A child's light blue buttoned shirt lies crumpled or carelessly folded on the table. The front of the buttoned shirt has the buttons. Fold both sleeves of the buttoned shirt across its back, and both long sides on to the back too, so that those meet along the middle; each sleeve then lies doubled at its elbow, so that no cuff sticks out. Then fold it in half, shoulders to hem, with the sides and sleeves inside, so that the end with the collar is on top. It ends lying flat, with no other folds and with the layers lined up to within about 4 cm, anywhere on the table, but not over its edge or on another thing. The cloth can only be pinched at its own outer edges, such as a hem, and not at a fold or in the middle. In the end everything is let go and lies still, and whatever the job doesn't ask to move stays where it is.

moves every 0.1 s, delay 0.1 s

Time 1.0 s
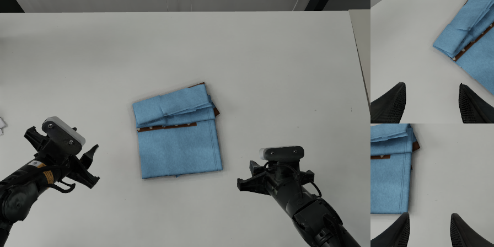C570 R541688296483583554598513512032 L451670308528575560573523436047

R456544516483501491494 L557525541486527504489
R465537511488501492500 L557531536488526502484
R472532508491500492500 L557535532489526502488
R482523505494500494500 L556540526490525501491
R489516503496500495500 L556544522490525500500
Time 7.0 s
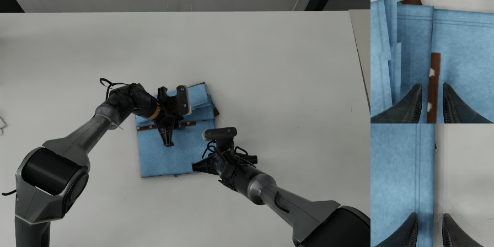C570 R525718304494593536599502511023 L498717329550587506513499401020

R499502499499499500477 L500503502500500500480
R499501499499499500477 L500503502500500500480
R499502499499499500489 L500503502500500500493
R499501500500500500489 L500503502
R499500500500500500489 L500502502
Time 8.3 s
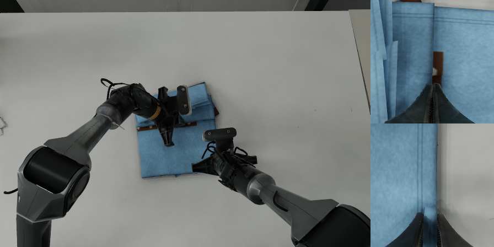C570 R525718304494593535599502512012 L498718330550587506513499401004

L486475500500498503510
L472465502500496507505
L458466504500492512511
L449473505500488516508
L452481505500488516506
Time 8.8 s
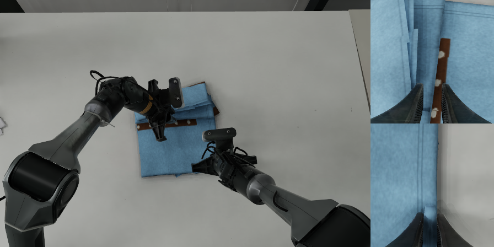C570 R525718304494593535599502512012 L488708332541591511520503402021

L458486503500489514500
L470490499499492511500
L479493498499494508500
L487495496499497505500
L492496496
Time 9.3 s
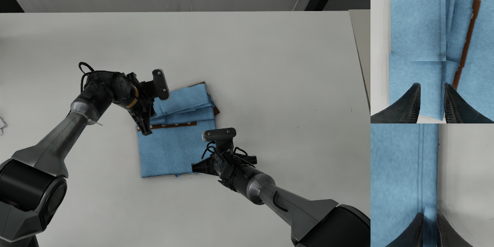C570 R525718304494593535599502512012 L477705334527595516530507405023

L495496496
L496496496
L496496496
L496496496
L497497496
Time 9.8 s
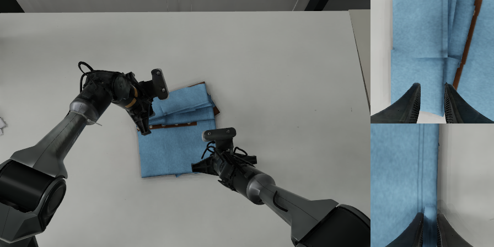C570 R525718304494593535599502512012 L477704334526595516530508405023

L497499497
L498500498
hold
hold
hold
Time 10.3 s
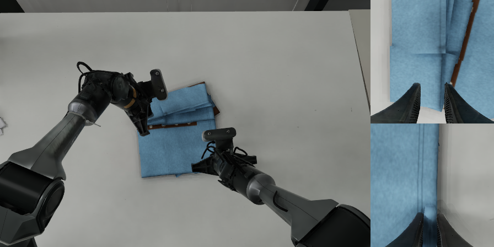C570 R525718304494593535599502512012 L476703333525595515530507405023

hold
L501509499
L502517499
L503526499
L505531502499500498500
L506528502
L506522501498501497500
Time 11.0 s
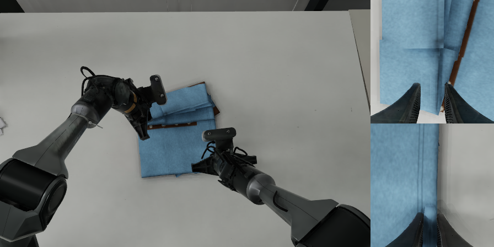C570 R525718304494593535599502512012 L475712332525596513531505405023

L504513502
L504507503
L503505503501500499477
L503504503501500499477
L503504503501500499489
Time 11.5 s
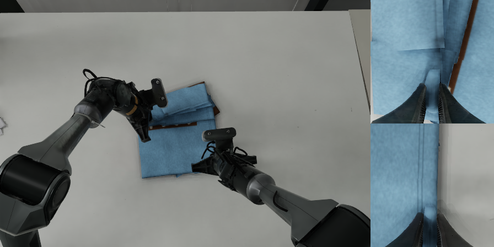C570 R525718304494593535599502512012 L476714332526596511530503405011

L503504503501500499489
L503503502500500499489
L502502501
hold
hold
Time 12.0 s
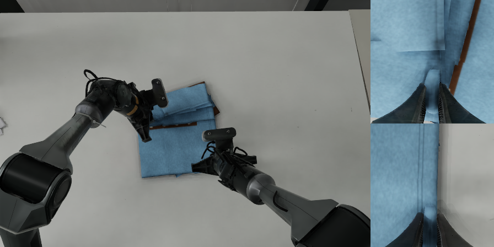C570 R525718304494593535599502512012 L476715332527596511531503405011

hold
hold
hold
hold
hold
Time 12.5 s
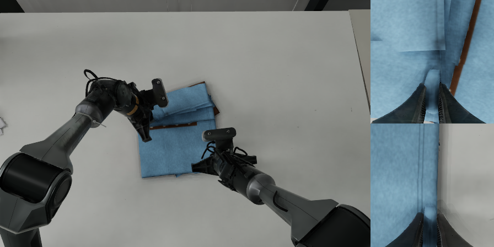C570 R525718304494593535599502512012 L476715332527596512531503405011

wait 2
L500495500499500500490
L499490501497501500490
L497477504495500499490
L494467506493500498490
L491462511494498498490
L490460515495496497490
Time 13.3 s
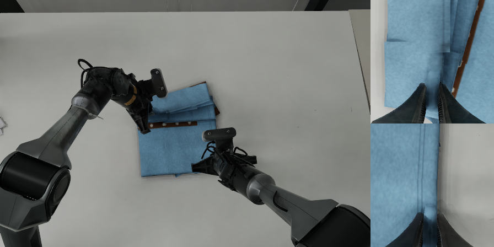C570 R525718304494593535599502512012 L476705337530595509530500405011

L488467523499495497490
L487474529502494496490
L486488534503493494490
L486499536502492492490
L488512531499493493490
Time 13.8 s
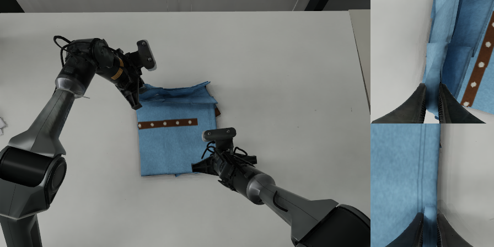C570 R525718304494593535599502512012 L471696350535593515538500407011

L490520524497494494490
L495519514497497497490
L498514507497499498490
L500506502
hold
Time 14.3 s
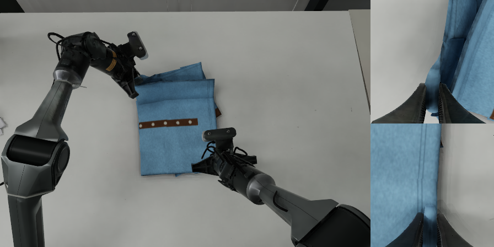C570 R525718304494593535599502512012 L469704358538591515543497410011

L500499497
L500499497
L500499497
L500499498
L500499498
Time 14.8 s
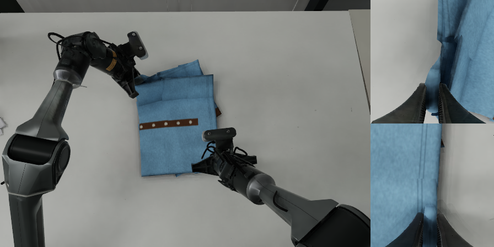C570 R525718304494593535599502512012 L469704357539591514543496410011

hold
hold
hold
R501500501499499501490 L499501499500499502490
R502500502 L498502498499498503490
R505499507498495502490 L495503495498495506490
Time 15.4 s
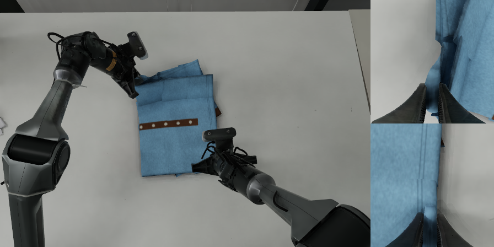C570 R525718304494594535599502512012 L469704357539591514543495410011

R508498512499492503490 L492504493496492509490
R513496518500486502490 L491500490495489508490
R516494522503483500490 L492497487495487507490
R518494529504478496490 L491496482493484503490
R519495536506475494490 L489498480493481500490
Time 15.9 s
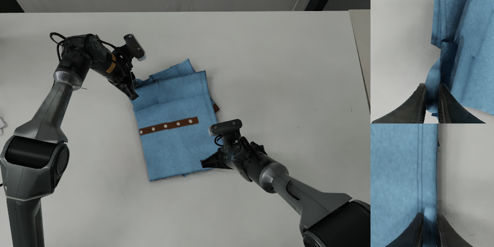C570 R531718310488594531595502530012 L465704353530595511556492418011

R518496541506472492490 L488501478492479497490
R518498540506472491490 L488502480493478495490
R515499540505472492490 L488502482494476492490
R513499540505472493490 L489502482494476490490
R510499542503473496490 L492503482494477489490
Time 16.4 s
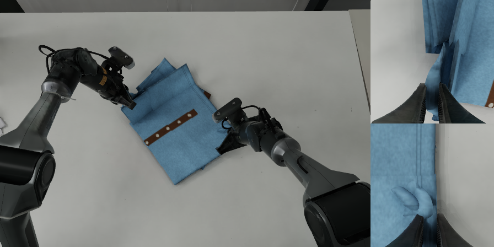C570 R537717327485593533576490564012 L460705341533594507576478439011

R507499542502473498490 L493504481494477488490
R504499542499473500490 L496504480494477487490
R501499541498472501490 L497504478495476486490
R497499540498472502490 L500505477495476486490
R494498539498472502490 L503506477496476486490
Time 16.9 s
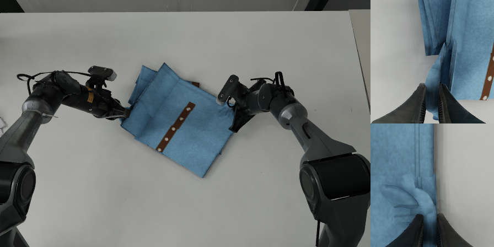C570 R538717346473593524546490588012 L459707330547587510585457469011

R490498538499472501490 L505506477498476486490
R488498537499472501490 L506507477499477487490
R487499532501474501490 L507506480499479490490
R488499527502476500490 L507506483499482493490
R491499518502483500490 L507504487500488497490
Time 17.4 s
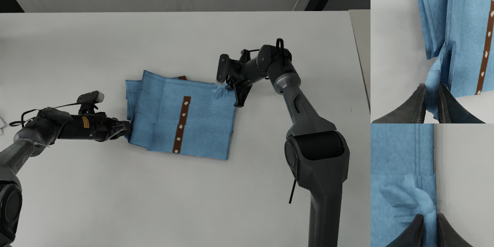C570 R533718362465593513511490599012 L462709320557579523581442499011

R493499511502488500490 L506503490500493499490
R497499505501493500490 L504502495501497501490
R499499502501496500490 L502501497
L501501498
L500501498
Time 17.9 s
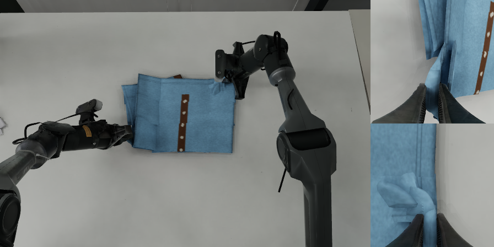C570 R531718365464592511501489599012 L464710319557578526580440505011

L500502498
L500502498
hold
hold
hold
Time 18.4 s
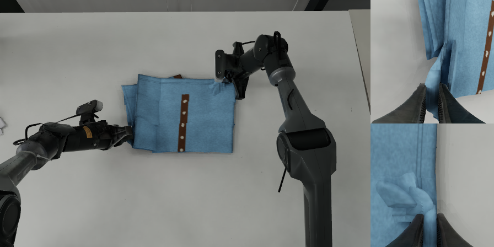C570 R531718365464592511500488599012 L463710318556579527581441504011

hold
hold
hold
hold
hold
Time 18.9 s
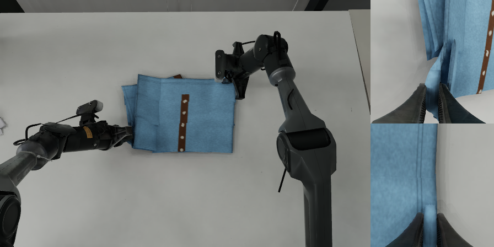C570 R531718365464592511500488599012 L464710318556579527581442504011

hold
hold
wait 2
L500500500500500500524
L501500500500500500524
L501500500500500500518
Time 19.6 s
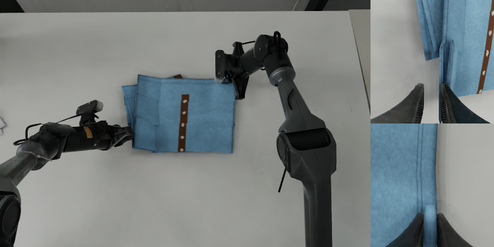C570 R531718365464592511500488599012 L464710318556579527581442504032

hold
hold
hold
hold
hold
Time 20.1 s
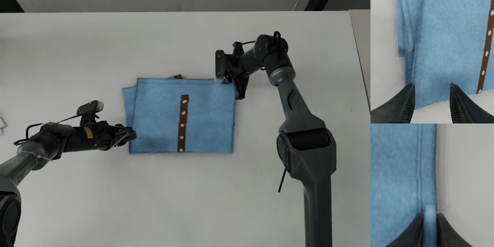C570 R531718365464592511500488599012 L464710318556579527581442504034

hold
L497491501500499499500
L494483501501498498500
L496475507504507500500
L499471512508517503500
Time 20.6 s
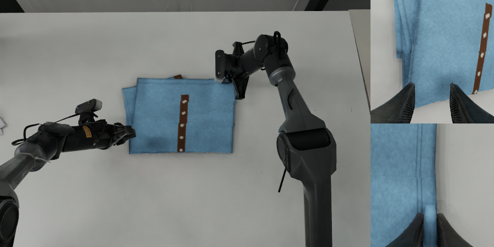C570 R531718365464592511500488599012 L463706319556578529581441502034

L508477528514530509500
L514484541520538512500
L516495547522542515495
L517503545522544517495
L515508542521545519495
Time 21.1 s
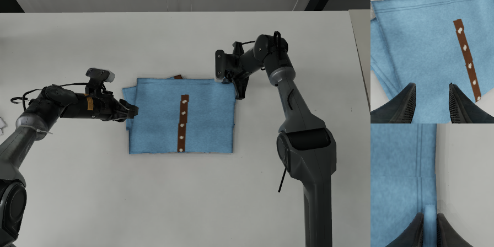C570 R531718365463592511500488599012 L467699335557579524579457455031

L512510541521544521500
L508514541521543523500
L505516540521542524500
L502518537520539524500
L499518534518536524500
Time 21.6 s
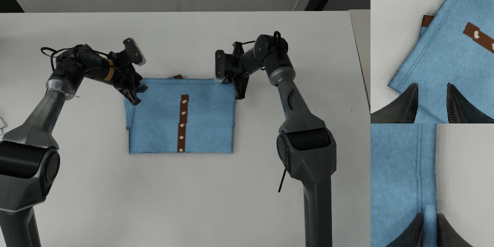C570 R531718365463592511500488599012 L472704356545587520537502407028

L497516528515530522500
L495514522512525519500
L494511514507517514500
L494508509504511511500
L495506504502506507500
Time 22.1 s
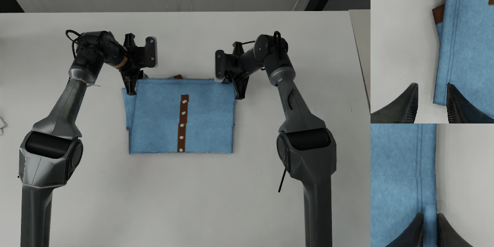C570 R531718365463592511500488599012 L471708366532592523502523403028

L496505501500503504500
L497504499
L497504499
L497503499
L497503499
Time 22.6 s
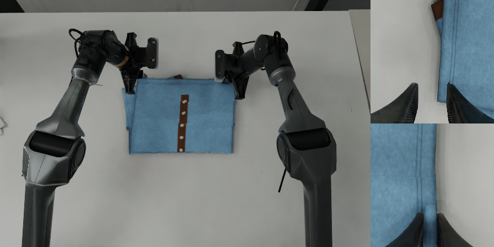C570 R531718365463592511500488599012 L471708367530593523500524403028

L497503499
L498502500
hold
hold
hold
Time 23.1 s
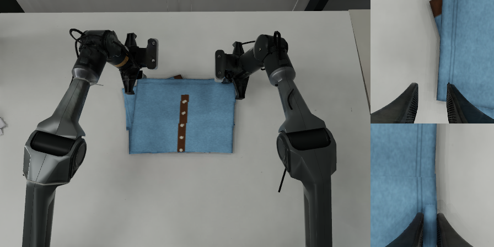C570 R531718365463592511500488599012 L471709367529593522499523403028

hold
L501508499500499503500
L502515498499500506500
L502524498498500506500
L502529498496499505500
L501524499497499502500
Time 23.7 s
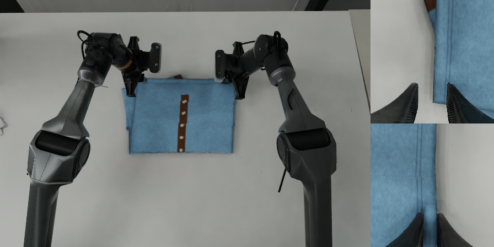C570 R531718365463592511500488599012 L471714366524595520496522402028

L501516500
L501507500
L501504500
L501504500499499499472
L501503500499499499472
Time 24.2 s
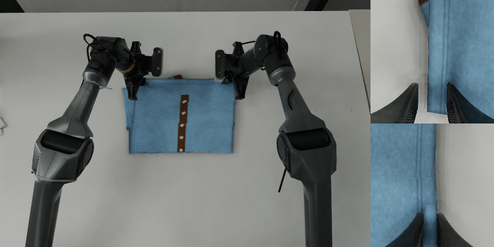C570 R531718365463592511500488599012 L471718365523596518496520402014

L501503500499499499486
L501502500500499499489
L501502500500499499489
L501502499499499500489
L501502499
